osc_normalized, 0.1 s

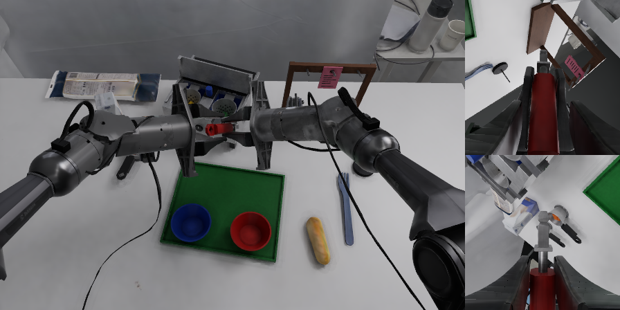R 451 -13 177, 35 76 -54, -78 -8 -62, 19. L 430 13 205, 47 -74 -49, 79 10 61, 34. Camera 39 -18 722, 54 0 -84, 0 -100 0

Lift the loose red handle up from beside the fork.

[-0.001, 0.000, -0.002, 0.000, 0.000, 0.000, 1.00, 0.000, 0.000, 0.000, 0.000, 0.000, -0.006, 1.00]
